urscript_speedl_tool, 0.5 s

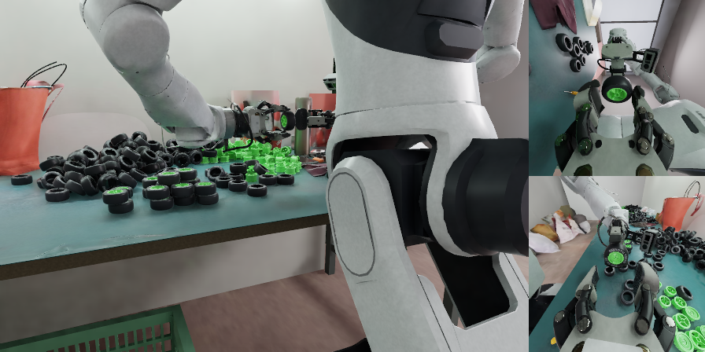R 101 68 956, -91 0 -42, -42 0 91, 63. L 55 69 930, 91 0 41, 0 -100 1, 51. Camera 248, 0 23 97, 100 0 0

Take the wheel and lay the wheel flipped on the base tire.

speedl(in_tool([-0.003, -0.002, 0.022, 0.00, 0.00, 0.00]), a=5) # right
rq_move(122) # right
speedl(in_tool([0.000, 0.000, 0.000, 0.00, 0.00, 0.00]), a=5) # left
rq_move(181) # left
